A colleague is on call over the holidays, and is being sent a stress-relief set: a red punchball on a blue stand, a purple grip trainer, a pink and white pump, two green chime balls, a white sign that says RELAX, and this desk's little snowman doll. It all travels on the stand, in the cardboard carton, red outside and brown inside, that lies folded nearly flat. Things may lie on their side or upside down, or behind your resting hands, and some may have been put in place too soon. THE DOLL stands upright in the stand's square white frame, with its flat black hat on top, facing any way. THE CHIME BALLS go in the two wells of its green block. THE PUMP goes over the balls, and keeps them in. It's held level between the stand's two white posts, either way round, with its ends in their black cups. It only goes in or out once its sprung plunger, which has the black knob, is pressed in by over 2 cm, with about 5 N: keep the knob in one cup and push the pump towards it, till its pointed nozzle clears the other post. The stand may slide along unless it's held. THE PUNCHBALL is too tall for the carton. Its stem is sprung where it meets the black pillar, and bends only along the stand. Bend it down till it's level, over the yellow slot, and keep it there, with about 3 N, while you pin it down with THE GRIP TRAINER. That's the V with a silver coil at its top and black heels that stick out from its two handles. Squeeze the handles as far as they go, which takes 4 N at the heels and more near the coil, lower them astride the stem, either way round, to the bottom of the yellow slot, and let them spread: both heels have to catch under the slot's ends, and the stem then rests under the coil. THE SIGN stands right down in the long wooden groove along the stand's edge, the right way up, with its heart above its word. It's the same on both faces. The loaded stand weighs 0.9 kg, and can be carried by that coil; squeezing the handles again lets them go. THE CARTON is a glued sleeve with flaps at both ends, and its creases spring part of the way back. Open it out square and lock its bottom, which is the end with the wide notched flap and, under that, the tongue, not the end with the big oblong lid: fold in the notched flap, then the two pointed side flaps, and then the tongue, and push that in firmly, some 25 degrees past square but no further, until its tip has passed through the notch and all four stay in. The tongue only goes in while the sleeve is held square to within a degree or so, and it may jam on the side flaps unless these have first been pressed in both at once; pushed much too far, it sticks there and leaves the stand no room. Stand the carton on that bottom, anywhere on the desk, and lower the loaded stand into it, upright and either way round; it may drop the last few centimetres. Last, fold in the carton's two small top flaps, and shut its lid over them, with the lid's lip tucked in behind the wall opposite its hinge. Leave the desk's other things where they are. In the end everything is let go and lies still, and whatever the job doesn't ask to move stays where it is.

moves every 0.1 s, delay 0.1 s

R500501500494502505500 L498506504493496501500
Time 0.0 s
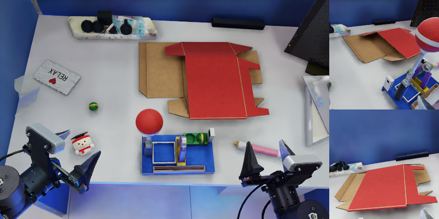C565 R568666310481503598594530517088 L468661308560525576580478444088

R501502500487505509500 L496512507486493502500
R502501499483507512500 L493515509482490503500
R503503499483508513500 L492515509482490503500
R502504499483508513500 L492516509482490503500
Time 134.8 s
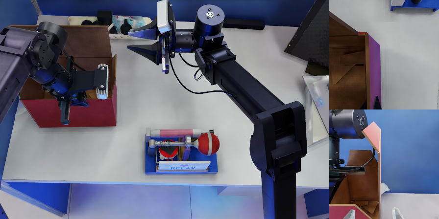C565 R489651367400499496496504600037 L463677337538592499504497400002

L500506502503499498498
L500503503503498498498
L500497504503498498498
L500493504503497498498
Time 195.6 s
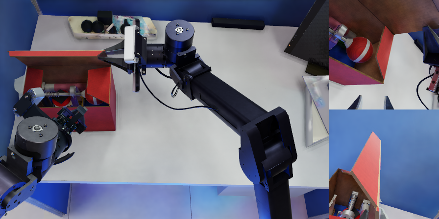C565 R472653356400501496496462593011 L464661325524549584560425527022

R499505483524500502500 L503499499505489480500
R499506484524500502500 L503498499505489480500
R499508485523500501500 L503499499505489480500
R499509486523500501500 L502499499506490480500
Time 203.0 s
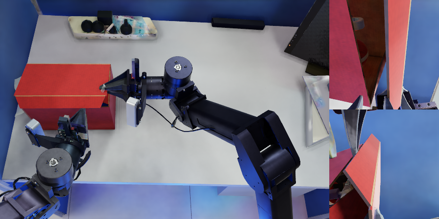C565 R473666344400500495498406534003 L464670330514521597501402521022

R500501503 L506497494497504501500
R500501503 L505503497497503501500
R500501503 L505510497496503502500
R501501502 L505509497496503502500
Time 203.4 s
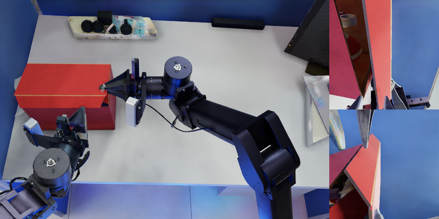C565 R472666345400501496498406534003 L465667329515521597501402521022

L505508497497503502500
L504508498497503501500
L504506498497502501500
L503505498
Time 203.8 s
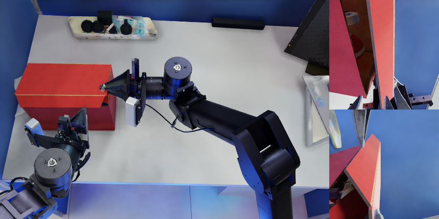C565 R472666345400501496498406534003 L466669329516523596502403523022

L501502499
hold
hold
hold
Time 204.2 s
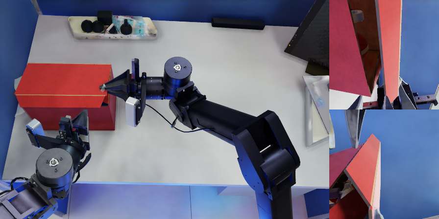C565 R472666345400501496498406534003 L466670329517524596503403524022

L500501505500501500500
L500502510
L500504509
L501505505
L500505506
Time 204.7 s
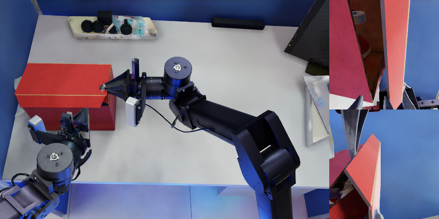C565 R473666345400501496498406534003 L466671331517525595503403525022

L500506507
L500504508
L500502508
L500500507
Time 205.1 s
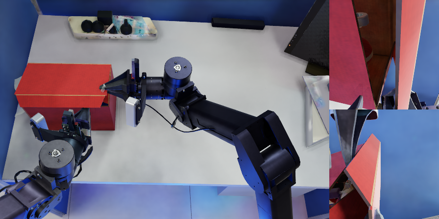C565 R473666345400501496498406534003 L466674334517525595503403525022

L500499507
L500499507
L500499507
L501497505
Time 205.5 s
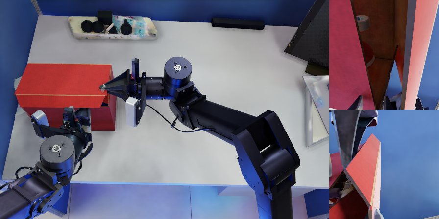C565 R473666345400501496498406535003 L466675336518526595503403526022

L500496503
L499496502
L499496502
L499496502
L499496502
L499496502
L499496502
L499496502
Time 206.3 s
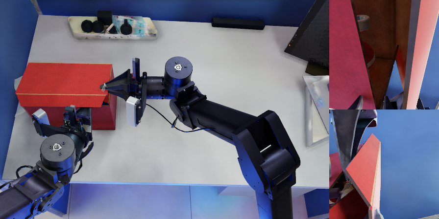C565 R473666345400501497498406535003 L466675336518526595504403526022

L499496502
L499496502
L499496502
L499496502
L499496493
L499496485
L498497479501500500500
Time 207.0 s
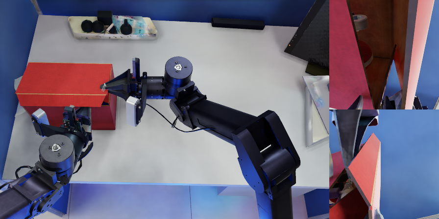C565 R473666345400501497498406535003 L466673336518524595503403524022

L498502477
L499499484497500501500
L499494492496500501500
L499496500497500501500
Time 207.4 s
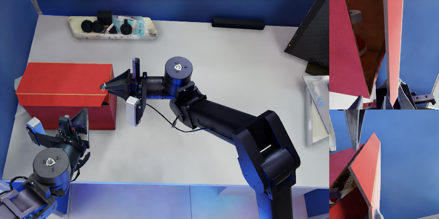C565 R473666345400501497498406535003 L466668330519522596502402522022

L500502503497500502500
L501506504497501502500
L501505504498501501500
L501507504
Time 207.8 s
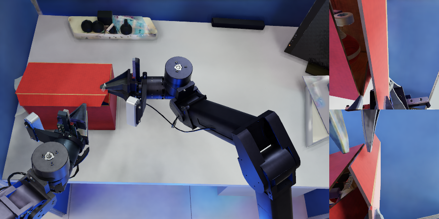C565 R473666345400501497498406535003 L465667332518522596502403522022

L502508504
L502507501
L502505499
L502505498
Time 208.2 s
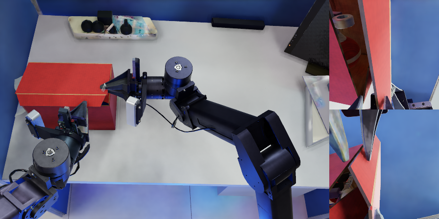C565 R473666345400501497498406535003 L465668333518522596502402522022

L502506498498501502500
L502506497
L501505497
L500505498
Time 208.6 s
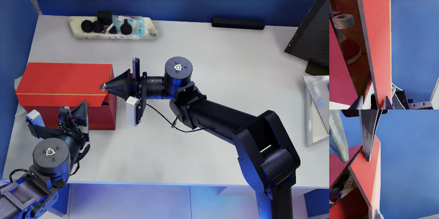C565 R473666345400501497498406535003 L465668333518522596502403522022

L501505498
L501504499
L500504499
L500504499
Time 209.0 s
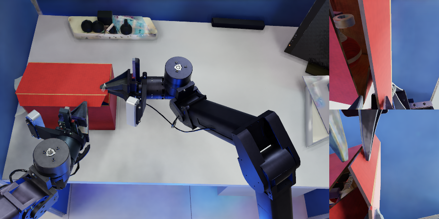C565 R473666345400501497498406534003 L465668333518523596502403523022

L500504499
L500504499
L500504499
L500503499
L500503499
L500503500
L500502500
L500502500
L500502500
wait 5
L501505500
L501508501
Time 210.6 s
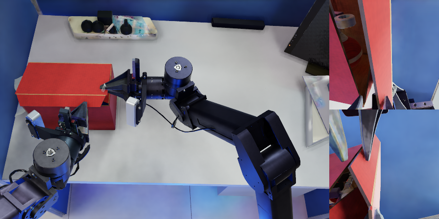C565 R473666345400501497498406534003 L465668333518523596503403523022

L500506501
L500506502
L501507503
L501506503
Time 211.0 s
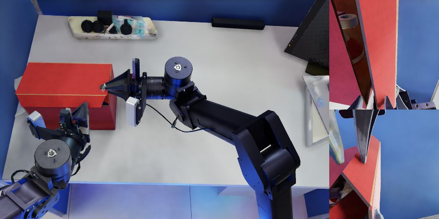C565 R473666345400501497498406534003 L466670334518522596502403522022

L501505504
L500505505
L500504505
L500502503
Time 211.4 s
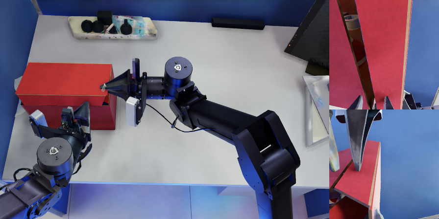C565 R473666345400501497498406534003 L466672335518523596503403523022

hold
L498494502
L499485504504499497500
L500485504504499497500
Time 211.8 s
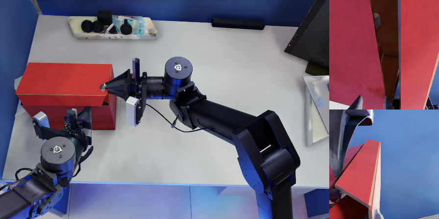C565 R473666345400501497498406534003 L466677335519528594506404528022

L500489503503499498500
L500493502502499498500
L500493502
L500493501
L500494501
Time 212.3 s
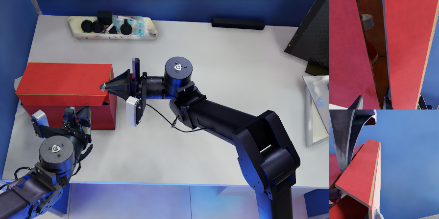C565 R473666345400501497498406535003 L466675335519527594505404526022

L499495502
L499495502
L500495501
L500496501
L500496501
L500496501
L500496501
L500497501
L500497501
L500497501
L500497501
L500497501
L500497501
L500497501
L500498500
L500498500
L500498501
L500498500
L500498500
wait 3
L500498491
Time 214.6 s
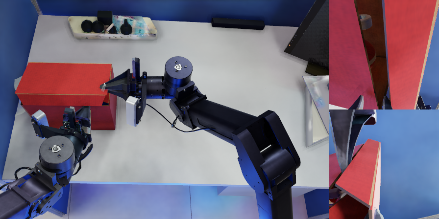C565 R473666345400501497498406535003 L466675335518526595504404526020

L500497481
L500496479501500500506
L500503480499501502506
L500516491496501505506
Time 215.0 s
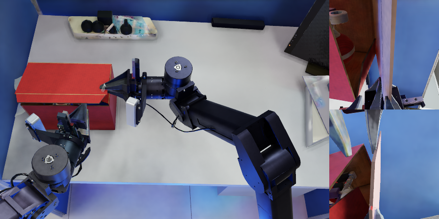C565 R473666345400501496498406533003 L466665331518515597497401516024

L500521502495502507500
L502531506492503509500
L503533506491504508500
L504537503490504508500
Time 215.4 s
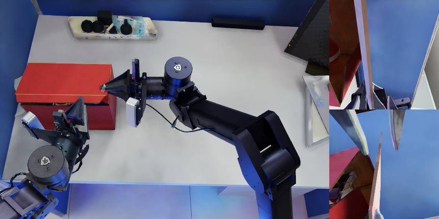C565 R473666345400501496498406533003 L465661333516509598495401510028

L504538500490504508500
L505539499490504508500
L504540499489504508500
L503539499489504508500
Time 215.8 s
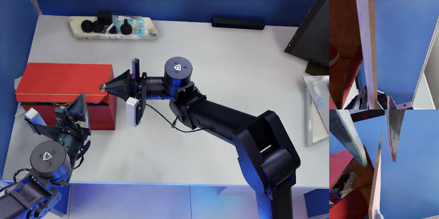C565 R473666345400501496498406534003 L465663336516508598495401509028

L503538500489504508500
L504537498489504508500
L504535499489504508500
L504533500489504508500
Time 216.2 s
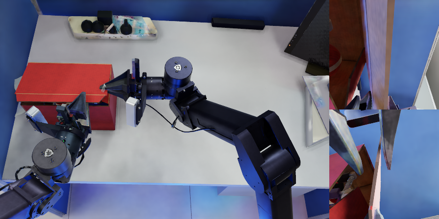C565 R473666345400501496498406534003 L465664338516509598495401509028

L504533498489504508500
L504534495489504508500
L503534494489504508500
L503534494489504507500
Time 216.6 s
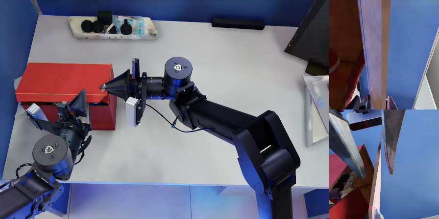C565 R473666345400501496498406534003 L465664339516508598496401509028

L504535494489504507500
L504535494489504507500
L502529495490503507500
L501526496491502506500
